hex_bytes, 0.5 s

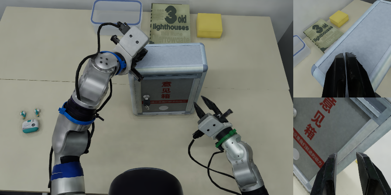R 151 682 354, -48 8 88, 66 -63 41, 22. L -8 562 443, 55 49 68, 68 21 -71, 0. Camera 870, 0 88 48, 100 0 0

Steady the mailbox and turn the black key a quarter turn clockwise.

95356292375077D3A3BAA6C689291981A7F480AFFF
